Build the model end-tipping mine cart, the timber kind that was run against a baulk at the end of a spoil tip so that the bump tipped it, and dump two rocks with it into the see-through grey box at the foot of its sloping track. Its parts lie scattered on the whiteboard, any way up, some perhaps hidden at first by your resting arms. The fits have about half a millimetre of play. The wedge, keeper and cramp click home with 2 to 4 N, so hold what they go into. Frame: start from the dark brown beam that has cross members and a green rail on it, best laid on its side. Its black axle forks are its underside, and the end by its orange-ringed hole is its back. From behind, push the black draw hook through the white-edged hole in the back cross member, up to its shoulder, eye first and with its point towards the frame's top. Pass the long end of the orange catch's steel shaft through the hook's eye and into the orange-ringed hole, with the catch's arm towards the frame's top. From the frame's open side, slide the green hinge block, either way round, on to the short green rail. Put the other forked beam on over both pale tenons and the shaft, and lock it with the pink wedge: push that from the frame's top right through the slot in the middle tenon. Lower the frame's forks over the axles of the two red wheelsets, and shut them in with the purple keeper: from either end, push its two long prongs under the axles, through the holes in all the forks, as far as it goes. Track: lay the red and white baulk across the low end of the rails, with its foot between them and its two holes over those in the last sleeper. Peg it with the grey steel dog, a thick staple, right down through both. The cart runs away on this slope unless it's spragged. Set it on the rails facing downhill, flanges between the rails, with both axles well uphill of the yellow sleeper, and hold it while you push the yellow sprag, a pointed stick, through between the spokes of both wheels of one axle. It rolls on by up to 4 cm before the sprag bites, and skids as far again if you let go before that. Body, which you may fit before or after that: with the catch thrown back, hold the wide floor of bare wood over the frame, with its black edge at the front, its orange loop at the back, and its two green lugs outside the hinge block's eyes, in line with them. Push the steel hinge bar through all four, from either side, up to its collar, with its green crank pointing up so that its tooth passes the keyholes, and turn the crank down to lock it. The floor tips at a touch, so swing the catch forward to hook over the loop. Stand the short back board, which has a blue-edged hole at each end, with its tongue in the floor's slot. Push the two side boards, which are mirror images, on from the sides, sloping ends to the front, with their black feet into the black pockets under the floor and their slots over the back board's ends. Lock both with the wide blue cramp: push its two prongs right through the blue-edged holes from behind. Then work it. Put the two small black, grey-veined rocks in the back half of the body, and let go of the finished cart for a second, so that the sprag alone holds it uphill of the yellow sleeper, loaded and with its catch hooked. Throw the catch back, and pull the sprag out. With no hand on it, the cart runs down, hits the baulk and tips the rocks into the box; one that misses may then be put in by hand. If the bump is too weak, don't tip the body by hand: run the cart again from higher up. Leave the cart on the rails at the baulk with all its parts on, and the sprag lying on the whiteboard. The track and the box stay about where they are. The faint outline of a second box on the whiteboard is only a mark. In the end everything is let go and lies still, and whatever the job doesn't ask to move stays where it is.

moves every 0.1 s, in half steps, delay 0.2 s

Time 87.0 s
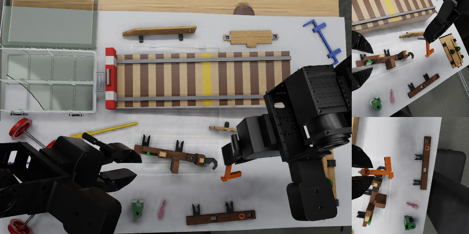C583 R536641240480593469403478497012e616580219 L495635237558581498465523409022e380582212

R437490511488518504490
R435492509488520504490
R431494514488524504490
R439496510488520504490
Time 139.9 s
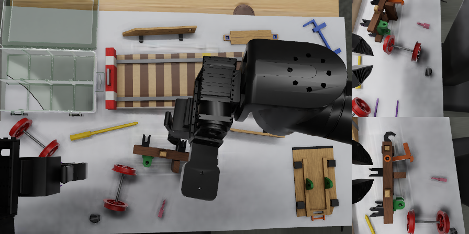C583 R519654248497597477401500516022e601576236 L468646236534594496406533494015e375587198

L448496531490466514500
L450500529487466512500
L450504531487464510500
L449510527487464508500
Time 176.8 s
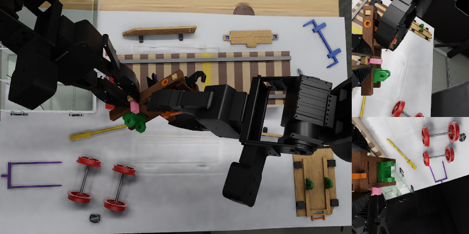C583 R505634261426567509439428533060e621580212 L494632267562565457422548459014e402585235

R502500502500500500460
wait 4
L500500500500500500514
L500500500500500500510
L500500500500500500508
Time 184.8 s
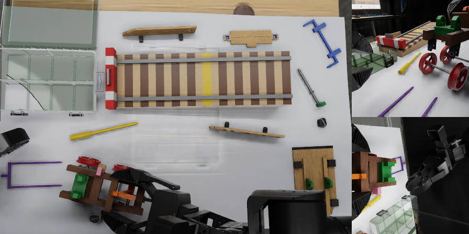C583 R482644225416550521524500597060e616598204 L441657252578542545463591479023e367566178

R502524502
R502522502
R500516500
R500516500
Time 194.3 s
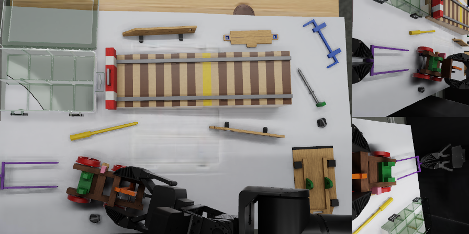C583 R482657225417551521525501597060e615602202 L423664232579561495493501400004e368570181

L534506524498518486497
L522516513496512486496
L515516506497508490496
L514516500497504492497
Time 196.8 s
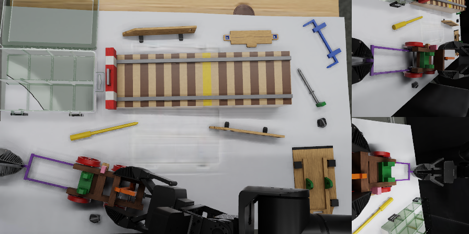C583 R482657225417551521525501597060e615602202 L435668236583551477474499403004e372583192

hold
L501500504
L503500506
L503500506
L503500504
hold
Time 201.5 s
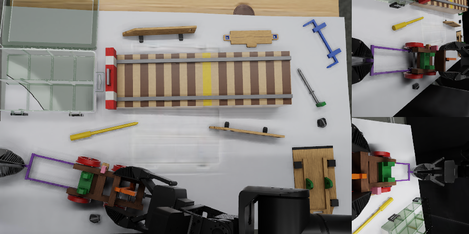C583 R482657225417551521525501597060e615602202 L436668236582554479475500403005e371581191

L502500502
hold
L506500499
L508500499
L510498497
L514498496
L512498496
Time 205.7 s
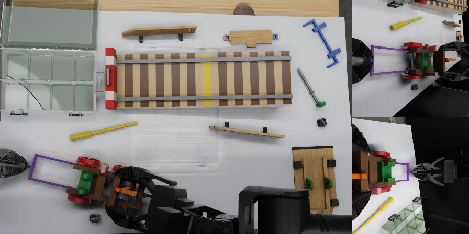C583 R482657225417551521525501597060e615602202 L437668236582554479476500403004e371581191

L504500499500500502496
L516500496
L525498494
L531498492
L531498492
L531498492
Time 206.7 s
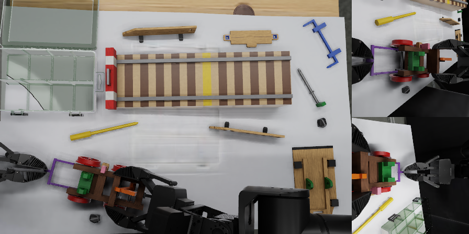C583 R482657225417551521525501597060e615602202 L449668233581555479476500403004e371580190

L514498496
L516498496
L518498496
L516498496
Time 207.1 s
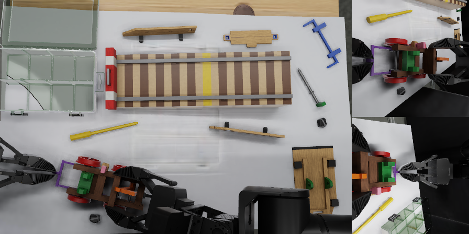C583 R482657225417551520525501597060e615602202 L452667232581555479476500403005e371580190

L510500499
L508500499
L508500499
L508498499
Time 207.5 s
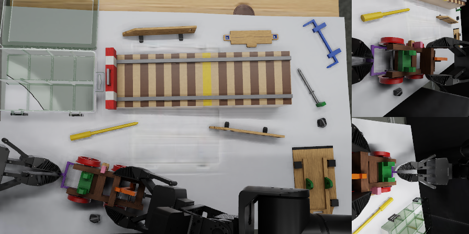C583 R482657225417551520524501597060e615602202 L454668231581555479476500403005e371580191

L510498499
L506500499
hold
hold
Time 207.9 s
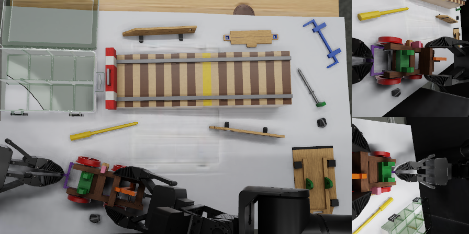C583 R482657225417551520524501597060e615602202 L455668231581555479476500403005e371580191

hold
L502500500
L504500499500500502496
L506500499
L508500499
L508500497
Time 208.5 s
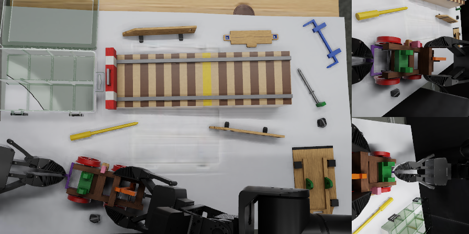C583 R482657225417551520524501597060e615602202 L456668231581555479475500403005e371580191

L510500497
L512500496
L514500496
L514500496
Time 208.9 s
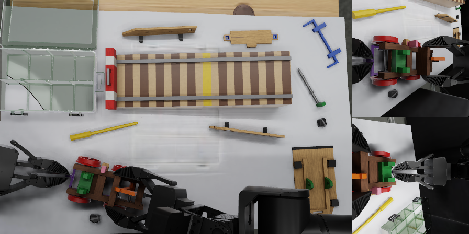C583 R482657225417551520524501597060e615602202 L458667230581555480476500403004e371580191

L514500496
L516500496
L516500496
L510500497
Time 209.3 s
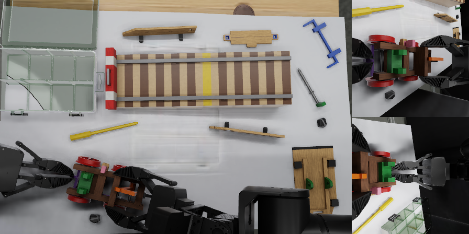C583 R482657225417551520524501597060e615602202 L461668230581555480476500403004e371581191

L504500497
L504500497
L504500497
L504500497
L504500497
L504500497
L504500497
L504500497
L504500497
L504500497
L504500497
L504500497
L504500497500500500514
L504500497500500500508
L504500497498500498505
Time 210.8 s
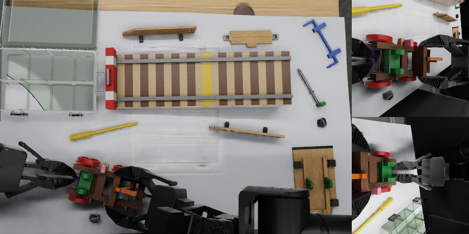C583 R482657225417551520525501597060e615602202 L461668230581556480476500403005e371581191

hold
hold
hold
L490492501
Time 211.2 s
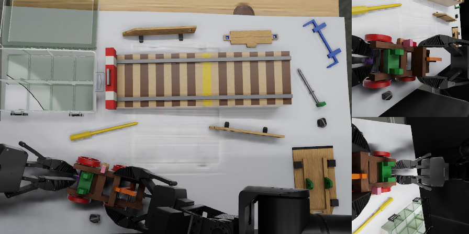C583 R482657225417551520524501597060e615602202 L462668230581555479476499403011e371581191

L480486505
L471482508
L469482512
R500486500 L479490511
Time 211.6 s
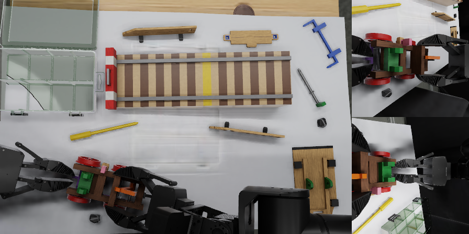C583 R482657225417551520524501597060e615602202 L459665229581554478475498403011e371580191

R500472500 L491496507
R509454519502498514490 L497498505
R515440538504496530490 L497498505
R530452554505496534490 L497500505
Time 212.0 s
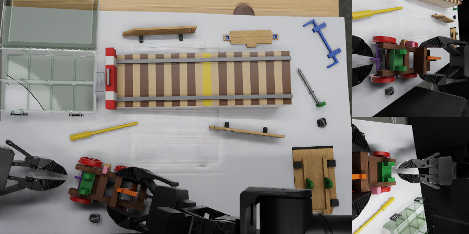C583 R483653225415549519524503597060e616600201 L457664230581554479475499403011e370578190

R536464556503496534490 L496500503
R528476543501498524490
R530478542503498522490 L491478509500498502500
R535468546504494528490 L484458514500494502500
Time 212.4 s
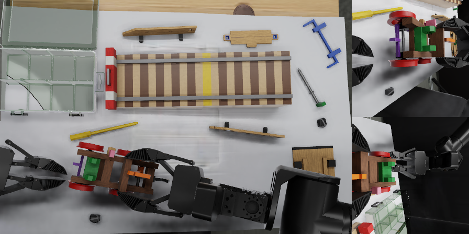C583 R489646235406530518521505598060e621595198 L457664230581554479475499403011e370577189

R539474549504496526490 L484452518502494500500
R541476549503498522490 L500464518498488500500
R543472549503496522490 L517470522494480501500
R546470552505496524490 L523468521494476501500
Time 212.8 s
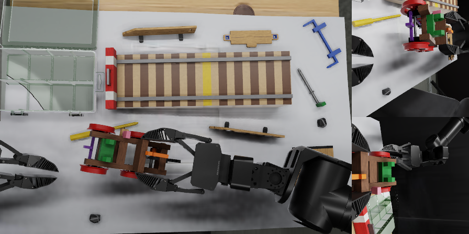C583 R497642244402513515516508598060e621595197 L455657233582555483481497402011e369573186

R529478536504498516490e494516497 L514478512496484501500
R531480534504498512490 L518484512496486503500
R542472539504496514490 L523488517493480505500
R553472551506498513490 L528484516492480503500
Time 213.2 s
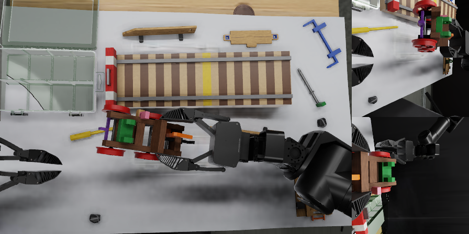C583 R505638251401502512512508599060e620597197 L459653237583555492496492400011e368570184

R533478534505498509490 L520490511496488503500
R535478534505498505490 L520494511495486505500
R545472536505494505490 L525494517491482507500
R557470551507498505490 L528492516491482507500
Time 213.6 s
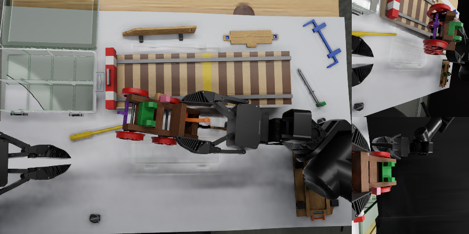C583 R513636258401496510509508599060e619597198 L463651240582558500509487401011e368569183

R539476535506500503490 L522492511495488505500
R538480529506498497490 L519496509495490507506
R551478531505496495490 L522500515491486511506
R563476546507498493490 L529498518489486512500
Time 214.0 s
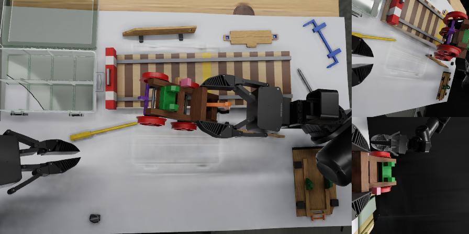C583 R523634265400496507507506600060e620595200 L467651242578562505521481404012e368570185

R541480531505498495490 L520496513493492507500
R542482527505498489490 L514498512495494511500
R554484527506496483490 L512504514492492517500
R568478537507496481490e512474498 L520500515491494519500
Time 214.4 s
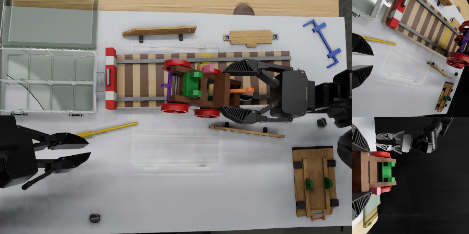C583 R533632271400502505505505600060e621591200 L471652244572569506530476408016e370572191

R540480527505498489490e506488497 L512498513496496513500
R541484523504498485490 L506500513496500517506
R555494519502496473490 L502510514492500527506
R554484525505498477490 L507502519497500523500
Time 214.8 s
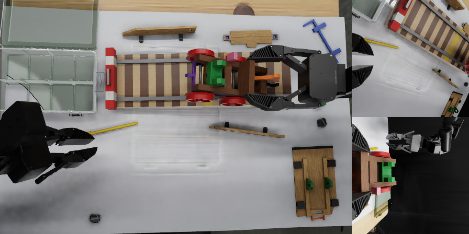C583 R543632275401515503503503600060e624587200 L473653245563578503536474411017e373575199

R549482521507496475490 L498504518499504524500e534526560
R555494517504496467490 L490512516496506533500e547528574
R561492518503496463490 L490512516497510535500
R554494513503496463490 L484510516501512536500
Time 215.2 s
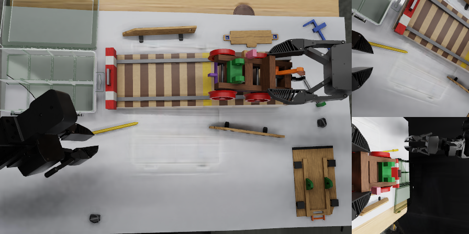C583 R556633280407537502502502600060e626581200 L473655247545589498539478411022e380579212

R544506508504496467490 L478512515503514536500
R535514505504496473490 L479512509504514532500
R516508500502496486490 L485508508503510520500e528468541
R502496498 L480510505503510522500e528458539
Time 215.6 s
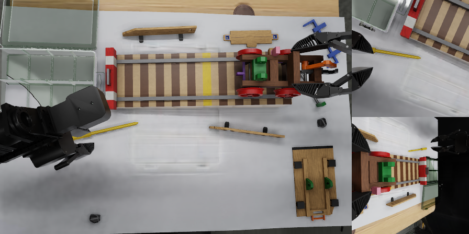C583 R567636281420560500501501600060e627576200 L469658249522598496534489407022e390580226

R496492499 L467512509508512529500
R496492499 L476510503505512522500
R496494499 L482510502502508514500
R496494501 L484510504503506510500e510468515
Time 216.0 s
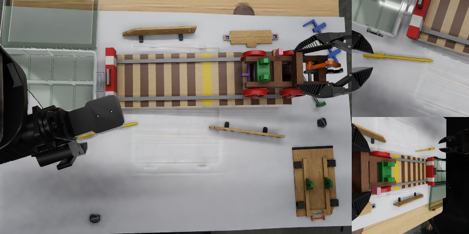C583 R568637281421561500500501600060e627575200 L465660249507600497528496404022e396575234

R494492501 L486512502503504510500e510460515
R494492499 L482508502503506510500
R494492499 L484510502503506510500
R494492499 L486508502503504510500
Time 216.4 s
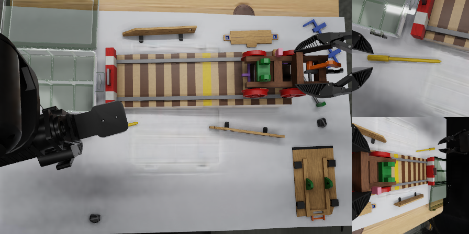C583 R568637281421561500501501600060e627575200 L462662250500600499524499403022e399571237

R494492499 L490506499501502506500e512466513
R494492499 L492504503e505466507
R496494501 L493498505
R498494500
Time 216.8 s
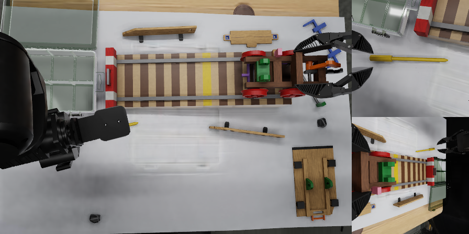C583 R568637281421561500500501600060e627575200 L460664250496600500523501403022e400569238

R498494500
R496494501
R496494501
R498494500
R498496500
R498496500
R496494501
R498496500
R498496500
R496494501
R484498500
R470502502
R470504500
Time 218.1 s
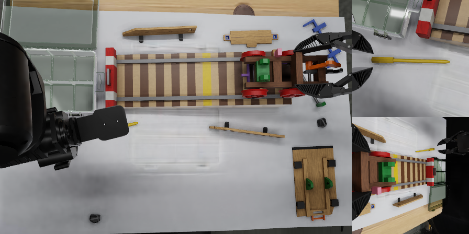C583 R568637281421561500501501600060e627575200 L460663250496600500523501403022e401567238

R476504499
R488506500
R492510497
R502506498
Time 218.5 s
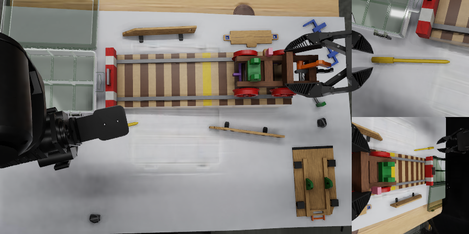C583 R564638282421561500500500600060e627576200 L460663250496600500523501403022e401567238

R510500499
R508496499
R508496499
R510496501
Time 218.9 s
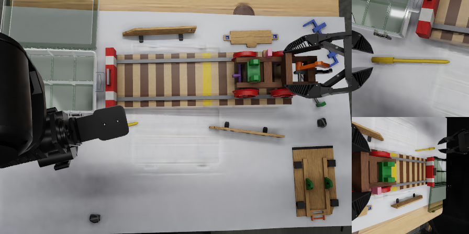C583 R565639281421561500500500600060e627576201 L460663250496600500523501403022e401567238

R508496501
R508496501
R510494499
R508496499
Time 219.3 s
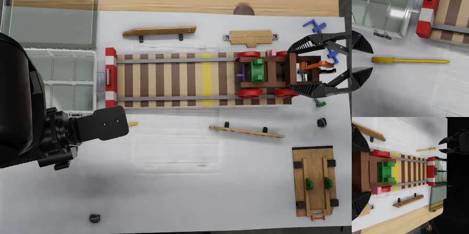C583 R566639281421561499500500600060e627576201 L460663250496600500523501403022e401567238

R504496499
R500496500
R498496500
R498496500
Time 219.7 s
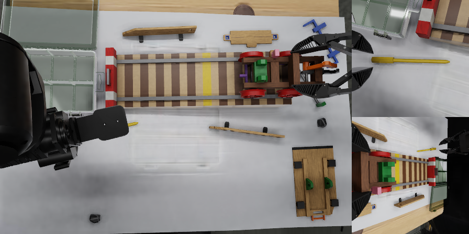C583 R568639281421561500500500600060e627576200 L460663250496600500523501403022e401567238

R498496500
R498496500
R498496500
R498496500
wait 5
L500516502
R500502500 L500528502500502500500
L499530496
L499518496e507480507
